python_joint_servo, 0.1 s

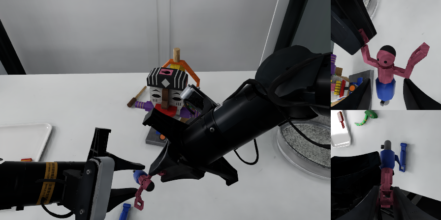R joints 35 83 -53 48 47 16, 210 -14 168, 3 64 -76, -18 -75 -64, 14. L joints -28 82 -24 63 -38 20, 222 36 124, 35 -79 -50, -68 15 -72, 37. Camera -2 -21 470, 76 1 -65, 0 -100 -1
right.servo_j([0.606, 1.454, -0.920, 0.830, 0.817, 0.282])
right.gripper.move(0.014)
left.servo_j([-0.487, 1.432, -0.415, 1.098, -0.663, 0.343])
left.gripper.move(0.037)

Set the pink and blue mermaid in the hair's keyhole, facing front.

right.gripper.move(0.000)
left.servo_j([-0.503, 1.467, -0.437, 1.071, -0.671, 0.372])
